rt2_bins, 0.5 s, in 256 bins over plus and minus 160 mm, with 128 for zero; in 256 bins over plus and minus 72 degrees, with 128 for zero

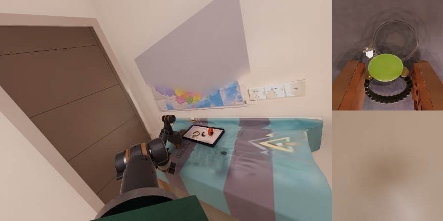R 516 -418 -253, 54 1 -84, -2 -100 -2, 72. L 259 833 16, 0 1 -100, 52 -86 -1, 19. Base. Head 77 37. Camera 200 39 609, 11 94 -31, 90 -23 -38

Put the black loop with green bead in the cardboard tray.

0 128 128 128 128 128 128 0 129 128 159 128 128 128 218 128 128 128 128 128
